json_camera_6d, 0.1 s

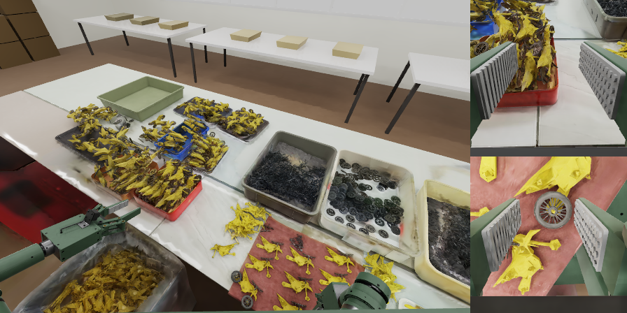R 255 503 615, -2 74 67, -5 67 -74, 47. L -347 170 675, 46 -22 86, 86 35 -37, 51. Base. Camera 834, 1 -74 -67
{"right": {"position": [0.255, 0.503, 0.615], "rotation": [0.998, 0.047, -0.029, -0.053, 0.670, -0.740], "gripper": 0.047}, "left": {"position": [-0.347, 0.170, 0.675], "rotation": [0.224, -0.909, -0.352, 0.860, 0.354, -0.367], "gripper": 0.051}, "base": [0.000, 0.000, 0.000]}

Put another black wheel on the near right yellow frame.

{"right": {"position": [0.282, 0.469, 0.622], "rotation": [0.999, -0.018, 0.050, 0.049, 0.673, -0.738], "gripper": 0.047}, "left": {"position": [-0.347, 0.170, 0.674], "rotation": [0.225, -0.909, -0.352, 0.860, 0.355, -0.367], "gripper": 0.053}, "base": [0.000, 0.000, 0.000]}
